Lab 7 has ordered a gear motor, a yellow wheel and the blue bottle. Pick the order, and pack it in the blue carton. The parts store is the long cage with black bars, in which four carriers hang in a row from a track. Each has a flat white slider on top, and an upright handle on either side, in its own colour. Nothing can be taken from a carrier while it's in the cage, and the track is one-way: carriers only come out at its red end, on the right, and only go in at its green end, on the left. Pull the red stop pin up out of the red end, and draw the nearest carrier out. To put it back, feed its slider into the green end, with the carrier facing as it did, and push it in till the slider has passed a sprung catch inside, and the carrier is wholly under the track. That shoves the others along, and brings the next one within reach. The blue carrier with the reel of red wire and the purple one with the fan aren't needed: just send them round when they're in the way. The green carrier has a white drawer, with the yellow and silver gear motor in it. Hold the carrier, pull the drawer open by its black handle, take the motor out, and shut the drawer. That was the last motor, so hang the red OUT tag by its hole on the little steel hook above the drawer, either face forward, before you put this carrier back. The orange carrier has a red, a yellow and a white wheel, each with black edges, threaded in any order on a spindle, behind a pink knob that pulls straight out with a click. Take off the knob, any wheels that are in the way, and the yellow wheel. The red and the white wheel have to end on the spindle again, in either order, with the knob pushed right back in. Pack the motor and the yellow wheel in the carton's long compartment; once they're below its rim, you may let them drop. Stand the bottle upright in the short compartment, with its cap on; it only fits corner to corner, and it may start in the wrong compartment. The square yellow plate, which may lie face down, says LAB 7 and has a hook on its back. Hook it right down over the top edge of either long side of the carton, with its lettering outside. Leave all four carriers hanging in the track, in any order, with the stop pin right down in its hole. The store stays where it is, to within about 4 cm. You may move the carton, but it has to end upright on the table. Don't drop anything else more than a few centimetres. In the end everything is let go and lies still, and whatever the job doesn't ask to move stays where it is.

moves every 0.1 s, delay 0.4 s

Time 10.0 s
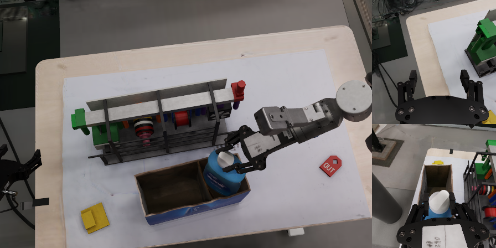C569 R520690300415544472469499595031e617651250 L410710312514555582599500483070e415701186

R499517499
R500514499
R500512500e497498505
R499511500e497497505
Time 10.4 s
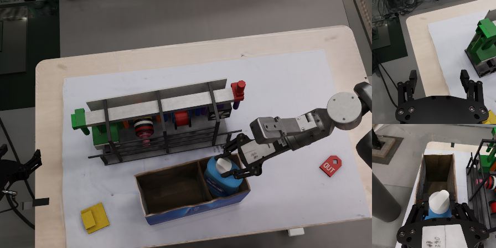C569 R520700299415544472469500595031e616654251 L410710312514555582599500483070e415701186

R499506500
R499505500
R499506500
R499508500
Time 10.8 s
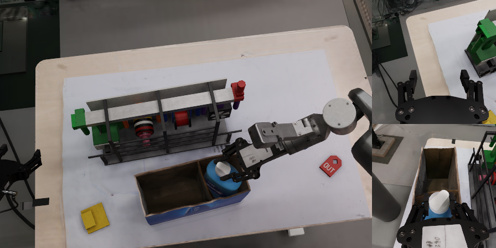C569 R520705299415544472469500595031e615655252 L410710312514555582599500483070e415701186

R500509499
R500507499
R499504499e498496504
Re498495504
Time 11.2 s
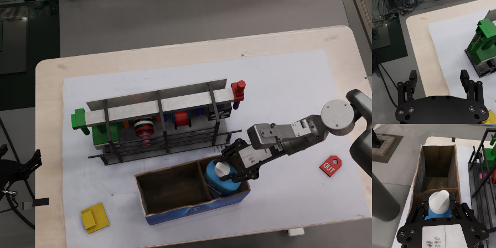C569 R520707299415544472469500595031e615655252 L410710312514555582599500483070e415701186

R500500501500499500520
R500500501500499500520
R499500500500500500516
hold
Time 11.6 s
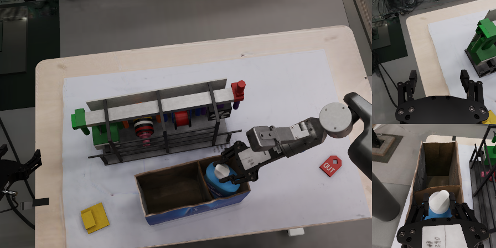C569 R520709299415544472469501595031e614655253 L410710312514555582599500483070e415701186

hold
hold
hold
hold
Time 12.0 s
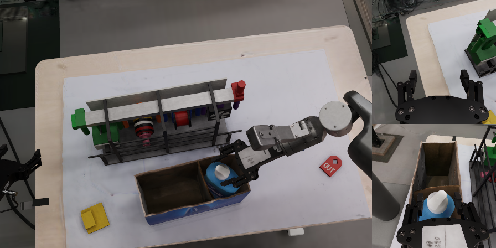C569 R520709299415544472468500595049e614654253 L410710312514555582599500483070e415701186

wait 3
R507497502
R515493504
R524488515501505503500
R528486524502509506500
R524493530502515509500
R516499533502519511500
R513503532502520511500
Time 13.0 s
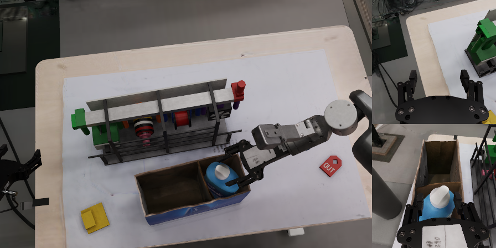C569 R525706301413542473470500595049e615654252 L410710312514555582599500483070e415701186

R512503532502520512500
R512502531502520512494
R512504530501520512494
R512503531501520512494
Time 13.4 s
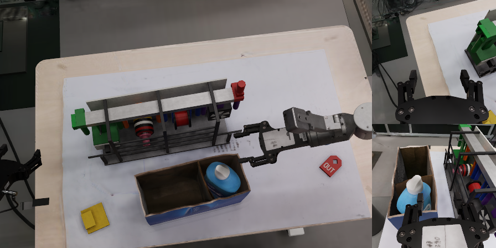C569 R532704315404529497496494600049e618655248 L410710312514555582599500483070e415701186

R511504530502520512500
R510502530502520512500
R510503530501520512500
R508502524502515510500
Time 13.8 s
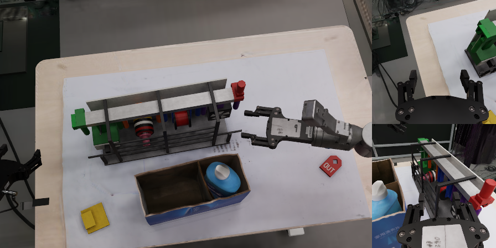C569 R536705329404511527527494596043e618659245 L410710312514555582599500483070e415701186

R505502517501511508500
R503501510500506504500
hold
hold
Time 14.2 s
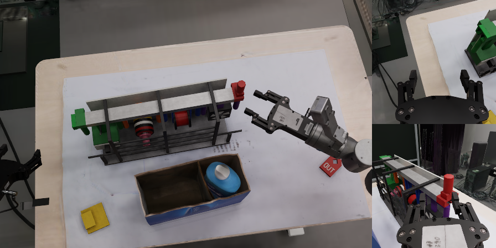C569 R540705341415494552552498585042e616664244 L410710312514555582599500483070e415701186

R500498501
R500498501
hold
hold
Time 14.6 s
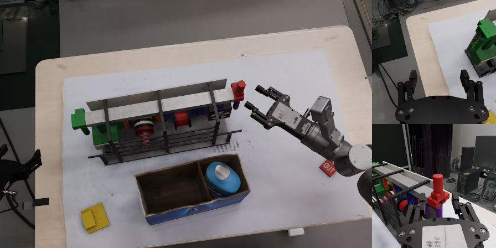C569 R541706343418492557557501582042e615666245 L410710312514555582599500483070e415701186

hold
R493499505
R488499508
R488498508
R492499507
R493500506
R493500505
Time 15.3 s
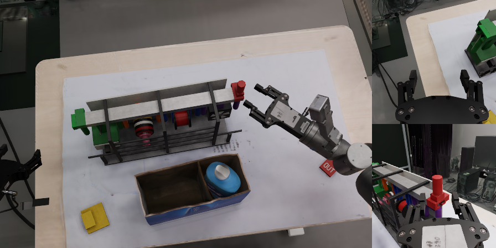C569 R538705345418492557557501582042e614667246 L410710312514555582599500483070e415701186

R495500504
R495500504500500500488
R495500504500500500488
R494499504500500500492
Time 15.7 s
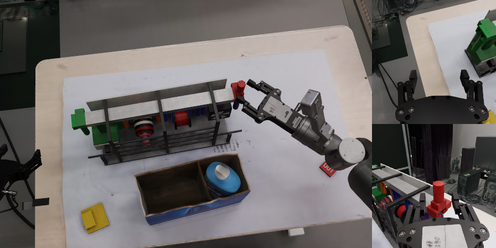C569 R535705347418491557557501582042e612668248 L410710312514555582599500483070e415701186

R496499504
R498500502
hold
R500501500500500499470
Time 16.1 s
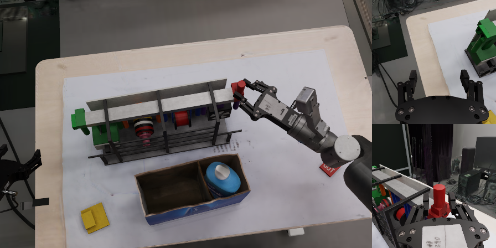C569 R533705349418491557557501582031e611668249 L410710312514555582599500483070e415701186

R500501500500500500470
R500500500500500500482
R500500499500500500484
R500500499500500500484
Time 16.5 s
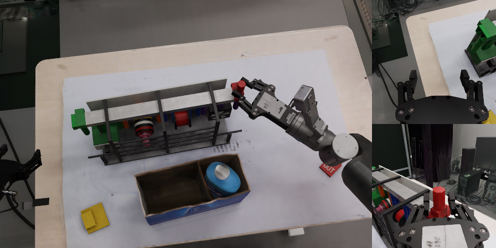C569 R532705349418491557557500582018e610669250 L410710312514555582599500483070e415701186

R500501500500500500484
hold
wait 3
R500491500
R500482500
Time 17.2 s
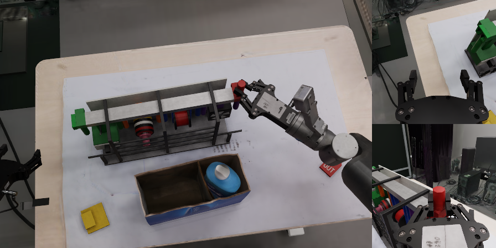C569 R532705349418491557557500582017e611668249 L410710312514555582599500483070e415701186

R500475499
R500472500
R511484499494500492490
R522498500488501485490
R530506500486502482490
R529511498485502481490
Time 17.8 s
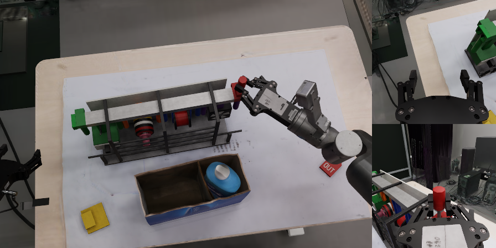C569 R532697349418492557557501582017e614663248 L410710312514555582599500483070e415701186

R529514499485502481490
R529515500485502481490
R528518500485502482490
R528520500486502482490
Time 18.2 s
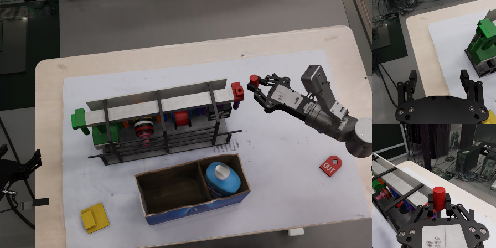C569 R542701349421525556559503581017e620654244 L410710312514555582599500483070e415701186

R529525500485502481490e495500510
R528527500485501481490e491503515
R526530501485502483490
R527535501484502482490
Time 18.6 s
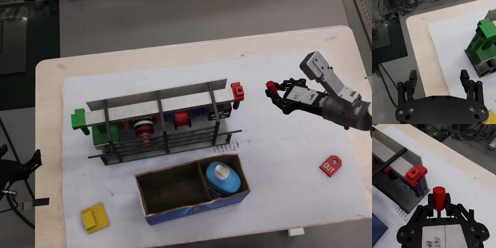C569 R555711349435558549562503578017e621650245 L410710312514555582599500483070e415701186

R527540500484502481490
R527541501485502481490
R527543499484502481490
R528544499484502481490
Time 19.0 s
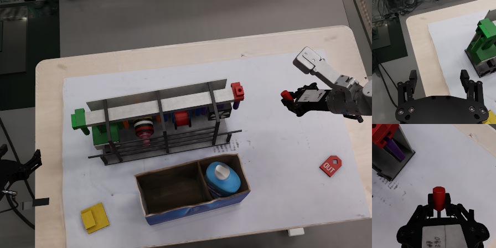C569 R567725348457584534565503576017e616650252 L410710312514555582599500483070e415701186

R522534500487501485490
R517525500490501489490
R510512502496501494490
R503504501
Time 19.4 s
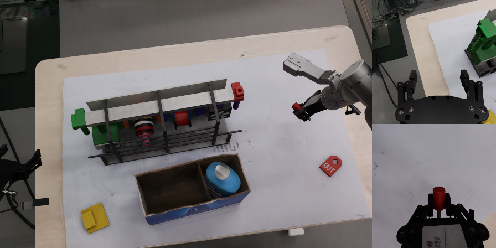C569 R579743348484598514567501574017e604652264 L410710312514555582599500483070e415701186

R502501499
hold
hold
hold
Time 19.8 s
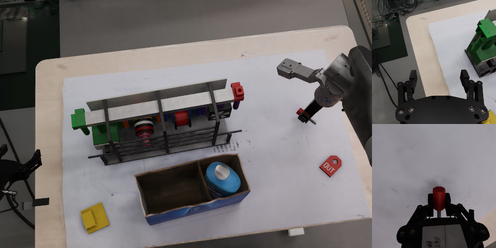C569 R583749349493600507568500573017e594654271 L410710312514555582599500483070e415701186

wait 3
R500505500
R500508500
R499509500
R499505500
R499504501
R499505501
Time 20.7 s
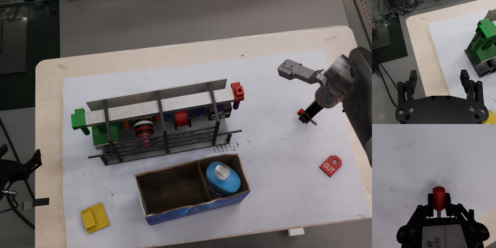C569 R583751348494600506568500573017e594654271 L410710312514555582599500483070e415701186

R498507501
R499507501
R499504501
hold
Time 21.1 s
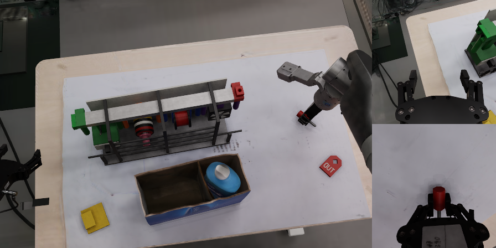C569 R584753348494600506568500573017e593656271 L410710312514555582599500483070e415701186

R498499501500500500519
R498499501500500500519
R499499501500500500516
hold
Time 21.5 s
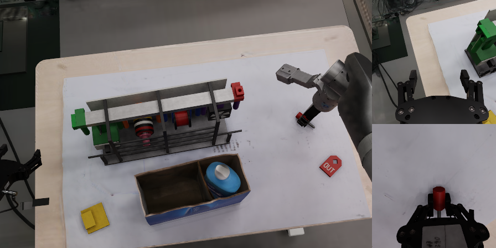C569 R584755348494600506568500573017e592657272 L410710312514555582599500483070e415701186

hold
hold
hold
hold
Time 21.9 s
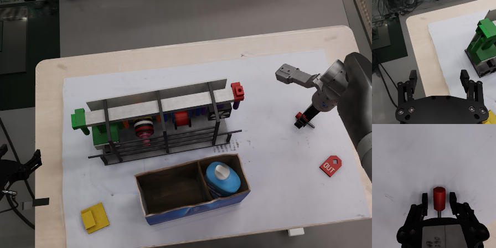C569 R583755348494600506568500573035e592656271 L410710312514555582599500483070e414700185

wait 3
R500485500 L504505495498504502500
R500470500 L509510490495508504500
R501477502 L515518483492513507500
R501493501 L519523479490517509500
R501501498 L520525476488518510500
R501501498 L519525476488518510500
R501501498 L520526476489519510494
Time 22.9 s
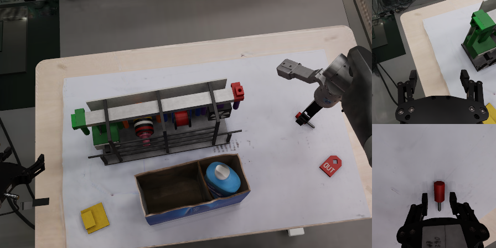C569 R583747349494600507568500573035e594653271 L414714309520561577596503473070e409697184

L519525477489519510494
L519525477488518509494
L519524478489518509500
L519523477489518510500
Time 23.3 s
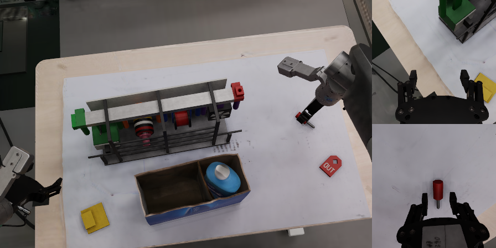C569 R583747348494600506568500573035e595653271 L423723299529576559584508447069e397687184

L519523477489519510500
L519523478490519509500
L519523479490518509500
L516517483491514508495
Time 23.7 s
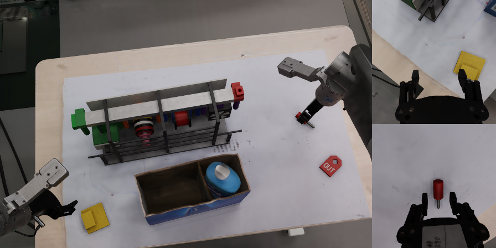C569 R583747348494600506568500573035e595653271 L432734290532588536566507425064e389679191

L513512488494511505495e498492524
L507506496497506502500e497493513
L498502500
L498500501
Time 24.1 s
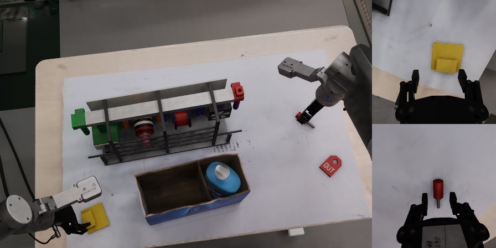C569 R583747348494600506568500573035e595653271 L440743281527595515545501411062e387675200

hold
hold
L499508499
L499514499
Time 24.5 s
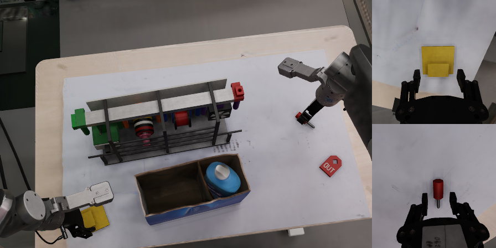C569 R583747348494600506568500573035e595653271 L442744280526596511540500409059e386674204

L500515499
L501512499
L500510499
L500509499e499498502
L500506500e498496503
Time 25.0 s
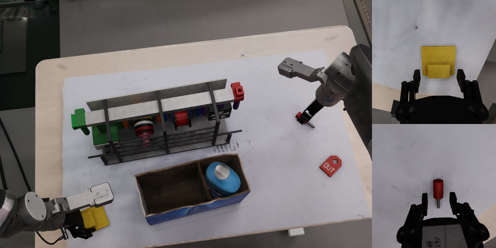C569 R583747348494600506568500573035e595653271 L441748280526596511540500408059e387675204

L498505501
L499506501
L500508500
L501506499
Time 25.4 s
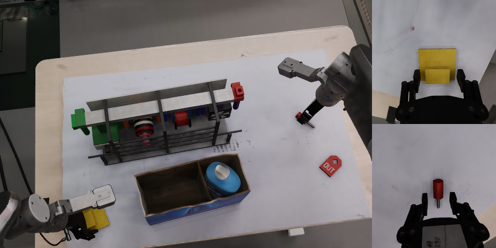C569 R583747348494600506568500573035e595653271 L442751279526596510540499408059e387676204

L501503500
L500501500
L500500500500500500460
L500500501500500500460
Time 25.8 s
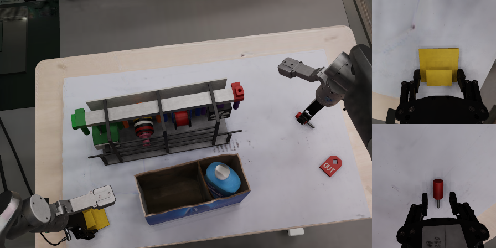C569 R583747348494600506568500573035e595653271 L441754279526596511540499409059e387676204

L500500500500500500460
L500500500500500500462
L500500500500500500462
L500500500500500500462
